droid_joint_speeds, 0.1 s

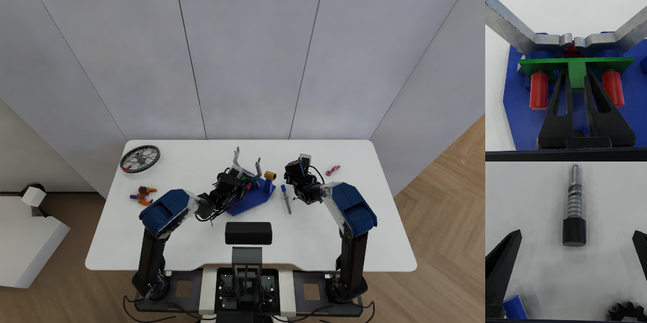R joints 25 114 -54 -13 -25 25, 420 -215 53, 74 -15 -65, -19 -98 1, 96. L joints -42 118 -50 -38 9 -5, 380 24 64, 74 -45 -50, -52 -85 0, 14. Camera -139 4 951, 57 2 -82, 2 -100 -1

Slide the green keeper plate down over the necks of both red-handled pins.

[0.00, 0.00, 0.00, 0.00, 0.00, 0.00, 0.00, 0.00, -0.01, -0.02, 0.03, 0.00, 0.00, 1.00]
